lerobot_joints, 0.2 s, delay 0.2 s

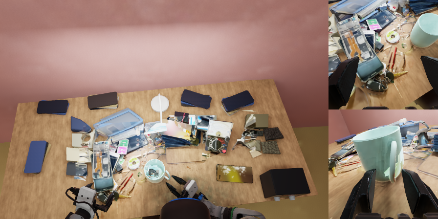R joints -19 -35 80 3 36 -40 -16, 203 19 50, 67 74 -6, 72 -66 -22, 34. L joints 21 41 72 -49 -14 74 -83, 164 269 176, 75 -33 -57, -39 -92 3, 82. Camera 35 49 1030, 45 -2 -89, -6 -100 -1
{"right_j1.pos": -18.7, "right_j2.pos": -34.5, "right_j3.pos": 79.9, "right_j4.pos": 2.8, "right_j5.pos": 36.3, "right_j6.pos": -39.6, "right_j7.pos": -16.1, "right_grip.pos": 42, "left_j1.pos": 21.4, "left_j2.pos": 41.4, "left_j3.pos": 71.5, "left_j4.pos": -49.2, "left_j5.pos": -14.0, "left_j6.pos": 74.5, "left_j7.pos": -83.5, "left_grip.pos": 100}

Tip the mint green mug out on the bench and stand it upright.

{"right_j1.pos": -21.7, "right_j2.pos": -30.4, "right_j3.pos": 78.9, "right_j4.pos": 5.7, "right_j5.pos": 39.0, "right_j6.pos": -36.8, "right_j7.pos": -15.8, "right_grip.pos": 42, "left_j1.pos": 21.4, "left_j2.pos": 41.4, "left_j3.pos": 71.5, "left_j4.pos": -49.2, "left_j5.pos": -14.0, "left_j6.pos": 74.5, "left_j7.pos": -83.5, "left_grip.pos": 100}
